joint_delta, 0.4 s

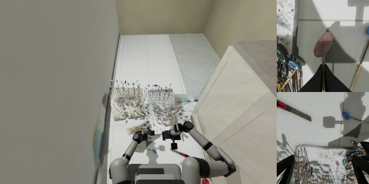R joints -22 61 -27 -125 -31 -54 -92, 351 -166 258, -1 1 -100, -2 100 1, 89. L joints 1 14 -29 -100 -55 28 -75, 432 13 62, 2 -37 -93, -100 -2 -2, 3. Camera -42 72 1329, 64 1 -77, -1 -100 -2

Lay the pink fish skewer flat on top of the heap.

L500486575527516537523497
